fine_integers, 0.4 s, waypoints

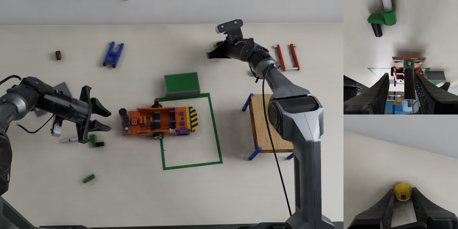R 636 -187 16, 67 25 -69, 35 -94 0, 30. L 325 185 85, 0 -63 -78, 100 5 -5, 41. Camera 3 3 850, 41 -1 -91, -2 -100 0
63599,-18723,1595,-27230,-4882,-11577,2965,32540,18517,8498,17731,19025,-6766,4116

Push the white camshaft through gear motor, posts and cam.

63599,-18723,1595,-27230,-4882,-11577,0,28784,21787,5250,19901,22302,-1458,6285
